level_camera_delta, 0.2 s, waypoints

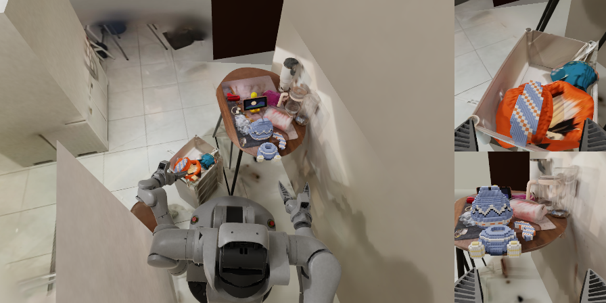R 334 1079 474, 6 37 93, 100 -1 -6, 119. L -270 1271 645, 23 70 67, 95 0 -32, 119. Camera 1194, 2 86 52, 100 -2 0

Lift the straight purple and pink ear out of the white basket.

L501503509501503500460
